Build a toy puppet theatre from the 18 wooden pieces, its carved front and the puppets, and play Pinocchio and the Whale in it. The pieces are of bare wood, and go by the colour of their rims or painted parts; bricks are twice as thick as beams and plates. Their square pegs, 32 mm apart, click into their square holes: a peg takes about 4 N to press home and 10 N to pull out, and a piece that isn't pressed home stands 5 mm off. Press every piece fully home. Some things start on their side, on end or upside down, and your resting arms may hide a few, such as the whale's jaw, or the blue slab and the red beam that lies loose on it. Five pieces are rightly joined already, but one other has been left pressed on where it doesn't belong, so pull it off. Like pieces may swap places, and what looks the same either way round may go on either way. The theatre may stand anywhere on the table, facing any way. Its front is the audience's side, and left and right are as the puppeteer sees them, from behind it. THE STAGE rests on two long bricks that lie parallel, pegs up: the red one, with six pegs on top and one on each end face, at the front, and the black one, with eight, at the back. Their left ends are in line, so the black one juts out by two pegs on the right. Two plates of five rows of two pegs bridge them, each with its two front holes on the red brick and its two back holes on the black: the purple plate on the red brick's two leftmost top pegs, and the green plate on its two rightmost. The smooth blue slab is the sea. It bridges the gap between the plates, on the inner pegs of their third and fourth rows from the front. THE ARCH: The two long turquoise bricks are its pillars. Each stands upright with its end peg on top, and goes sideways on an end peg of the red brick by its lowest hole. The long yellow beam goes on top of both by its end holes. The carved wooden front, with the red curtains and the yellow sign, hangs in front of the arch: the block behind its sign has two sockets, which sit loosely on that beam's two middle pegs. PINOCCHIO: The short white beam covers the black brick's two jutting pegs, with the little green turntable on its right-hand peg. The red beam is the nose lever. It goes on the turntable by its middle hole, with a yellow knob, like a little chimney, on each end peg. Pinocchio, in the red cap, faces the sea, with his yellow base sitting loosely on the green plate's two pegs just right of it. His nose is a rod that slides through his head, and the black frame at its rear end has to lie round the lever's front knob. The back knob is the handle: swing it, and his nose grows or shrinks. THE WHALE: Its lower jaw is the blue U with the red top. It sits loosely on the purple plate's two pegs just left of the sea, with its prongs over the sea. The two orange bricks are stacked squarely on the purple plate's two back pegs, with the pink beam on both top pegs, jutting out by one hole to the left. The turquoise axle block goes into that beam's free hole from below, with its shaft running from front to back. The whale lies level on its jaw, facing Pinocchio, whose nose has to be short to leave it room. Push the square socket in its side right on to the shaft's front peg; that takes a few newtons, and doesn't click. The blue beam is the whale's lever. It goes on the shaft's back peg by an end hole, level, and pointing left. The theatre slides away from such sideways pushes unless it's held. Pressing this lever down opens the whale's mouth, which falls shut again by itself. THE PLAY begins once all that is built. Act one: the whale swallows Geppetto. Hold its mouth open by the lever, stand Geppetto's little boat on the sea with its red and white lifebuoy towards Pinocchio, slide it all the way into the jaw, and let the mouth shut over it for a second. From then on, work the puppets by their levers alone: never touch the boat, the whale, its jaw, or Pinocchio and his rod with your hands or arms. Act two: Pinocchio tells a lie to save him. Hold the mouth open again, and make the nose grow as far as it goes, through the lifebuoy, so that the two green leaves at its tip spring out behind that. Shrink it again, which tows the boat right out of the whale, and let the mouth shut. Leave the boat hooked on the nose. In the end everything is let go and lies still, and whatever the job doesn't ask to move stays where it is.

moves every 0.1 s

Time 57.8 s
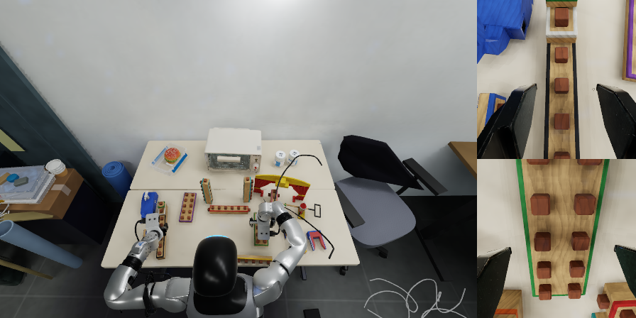C551 R529751348499600500400499502079e553698315 L413745350489569571599499516047e409700275

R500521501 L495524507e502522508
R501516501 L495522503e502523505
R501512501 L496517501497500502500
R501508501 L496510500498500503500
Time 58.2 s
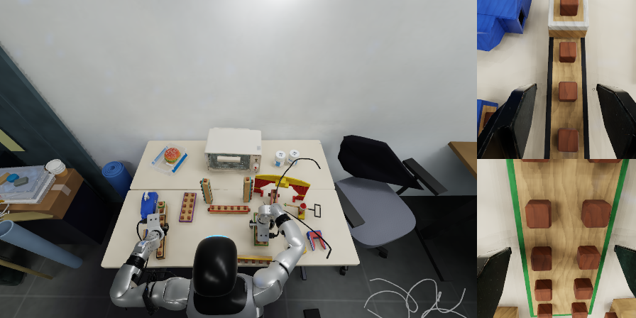C551 R530757349499600500400499502079e552701315 L412751352488570570598499517047e409706278

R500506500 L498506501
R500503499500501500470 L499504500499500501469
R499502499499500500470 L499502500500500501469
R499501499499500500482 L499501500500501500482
